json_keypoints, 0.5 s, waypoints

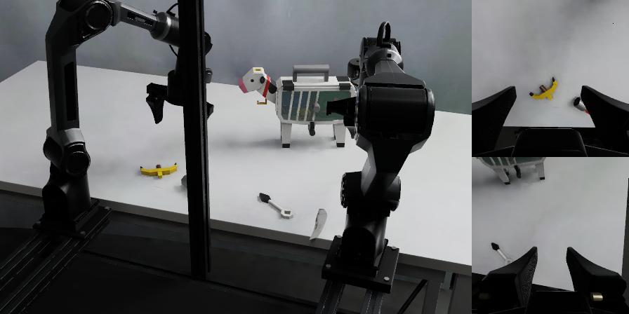R 187 -270 184, 47 6 -88, 13 -99 0, 44. L 259 158 109, 9 14 -99, -19 -97 -15, 98. Camera -943 -322 740, 84 24 -49, 27 -96 0
{"right": {"points": [131.2, -277.4, 289.3, 183.3, -238.6, 183.6, 191.4, -301.6, 183.5]}, "left": {"points": [248.0, 141.3, 227.8, 248.1, 100.2, 100.5, 270.2, 214.8, 118.3]}}

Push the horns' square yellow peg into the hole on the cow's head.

{"right": {"points": [131.4, -277.5, 289.4, 183.5, -238.7, 183.7, 191.6, -301.3, 183.6]}, "left": {"points": [255.2, 181.3, 197.2, 247.2, 124.7, 76.2, 233.3, 242.5, 80.2]}}
